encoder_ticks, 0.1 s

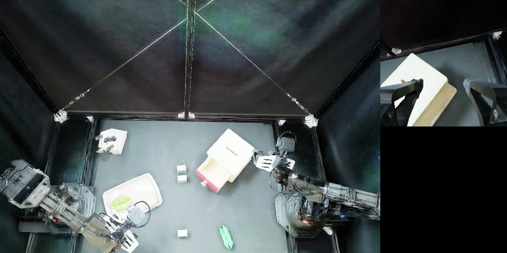R joints -22 -41 63 -55 47 109, 204 -301 166, 74 21 -63, 0 -95 -31, 63. L joints -33 -4 39 20 66 -91, -77 232 79, 35 -4 -94, 64 74 21, 63. Camera -224 14 1255, 44 -2 -90, 1 -100 3
1792,1581,2765,1421,2585,3285,63,1675,1997,2497,2278,2796,1018,63

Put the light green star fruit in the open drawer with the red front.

1792,1581,2765,1421,2585,3284,63,1630,1954,2530,2338,2809,1027,63
